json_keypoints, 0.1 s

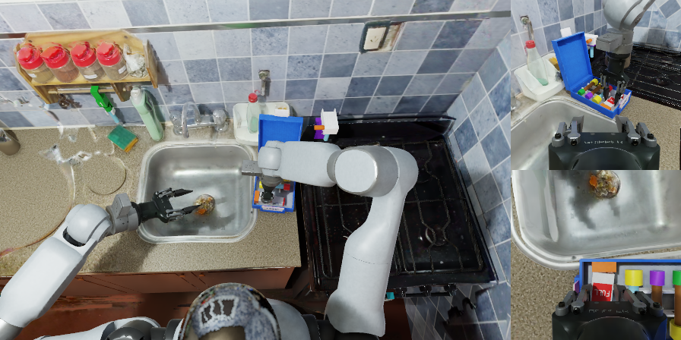R 449 -67 27, 1 8 -100, 99 -15 0, 35. L 388 152 196, 41 -77 -50, -88 -47 0, 52. Camera 21 -42 1143, 43 1 -90, -3 -100 -2
{"right": {"points": [447.2, -76.9, 146.8, 421.9, -63.0, 27.1, 476.0, -71.0, 27.2]}, "left": {"points": [339.6, 243.6, 255.8, 356.7, 135.0, 195.8, 419.9, 168.5, 195.8]}}

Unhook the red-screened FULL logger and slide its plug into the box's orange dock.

{"right": {"points": [449.1, -76.8, 145.8, 441.2, -65.4, 26.2, 461.0, -68.4, 26.2]}, "left": {"points": [339.6, 243.7, 255.8, 356.7, 135.1, 195.8, 419.9, 168.6, 195.7]}}
